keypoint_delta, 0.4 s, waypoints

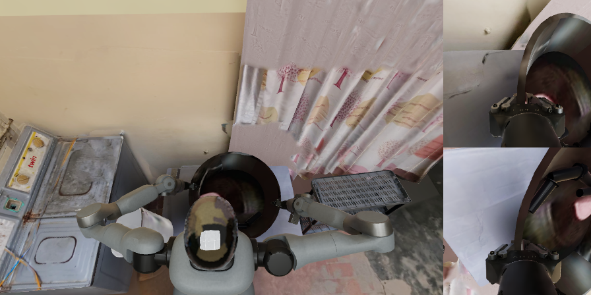R 325 1373 540, -34 86 39, -90 -42 15, 13. L -114 1373 646, 49 80 34, 87 -42 -26, 15. Camera 1560, 2 83 56, 100 -2 0

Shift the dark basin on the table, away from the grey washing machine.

R579563469486501483510512483 L587561501487515479513503471
